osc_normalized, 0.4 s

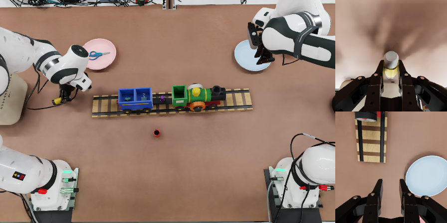R 444 -362 243, 0 -1 -100, 100 10 0, 31. L 373 549 22, -22 54 -82, -93 -37 1, 26. Camera -94 16 1035, 36 1 -93, -1 -100 -1

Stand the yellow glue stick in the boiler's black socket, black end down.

[0.000, 0.000, 0.000, 0.000, 0.000, 0.000, 0.30, -0.011, -0.335, 0.351, 0.001, 0.000, 0.004, 1.00]
